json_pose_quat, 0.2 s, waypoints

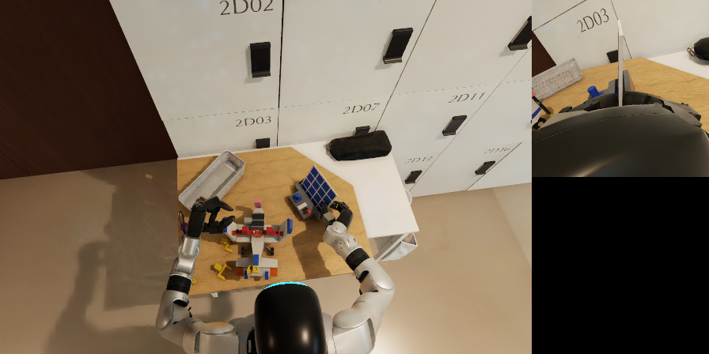R 404 -178 83, 86 48 -16, 40 -84 -36, 2, tips -27 80 126, -25 88 122, -56 43 54. L 320 108 261, 7 -100 1, 70 6 71, 16, tips 6 72 129, 2 93 130, 43 42 58. Camera -32 39 1115, 47 -3 -88, -7 -100 0
{"right": {"position": [0.404, -0.178, 0.083], "rotation": [0.277, -0.758, -0.051, -0.588], "gripper": 0.002, "thumb": [-0.027, 0.080, 0.126], "index": [-0.025, 0.088, 0.122], "middle": [-0.056, 0.043, 0.054]}, "left": {"position": [0.320, 0.108, 0.261], "rotation": [0.667, 0.640, 0.290, -0.248], "gripper": 0.016, "thumb": [0.006, 0.072, 0.129], "index": [0.002, 0.093, 0.130], "middle": [0.043, 0.042, 0.058]}}

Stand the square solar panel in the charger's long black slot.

{"right": {"position": [0.404, -0.178, 0.082], "gripper": 0.025, "thumb": [-0.027, 0.079, 0.127]}, "left": {"rotation": [0.668, 0.640, 0.290, -0.247], "gripper": 0.023, "thumb": [0.006, 0.073, 0.128], "index": [0.002, 0.092, 0.130]}}
